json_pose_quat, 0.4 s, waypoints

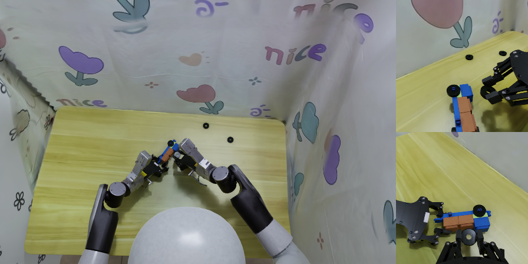R 459 50 75, 52 65 -55, 78 -63 -2, 24. L 451 121 20, 67 -55 -50, -64 -77 0, 28. Camera 68 -18 1248, 39 0 -92, 2 -100 1
{"right": {"position": [0.459, 0.050, 0.075], "rotation": [0.211, -0.796, -0.375, -0.426], "gripper": 0.024}, "left": {"position": [0.451, 0.121, 0.020], "rotation": [0.170, 0.814, -0.294, 0.471], "gripper": 0.028}}

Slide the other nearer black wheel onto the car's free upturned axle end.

{"right": {"position": [0.455, 0.091, 0.071], "rotation": [0.240, -0.760, -0.432, -0.423], "gripper": 0.013}, "left": {"gripper": 0.015}}
